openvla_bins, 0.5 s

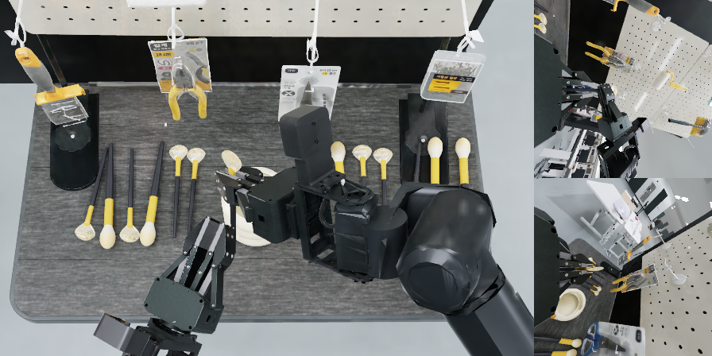R -44 4 927, -68 -26 69, 73 -40 56, 7. L -64 70 937, 40 -91 9, 83 31 -45, 16. Camera 1143, 0 -39 -92

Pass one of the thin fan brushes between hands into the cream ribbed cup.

134 117 134 159 141 142 0 78 127 158 93 106 131 41
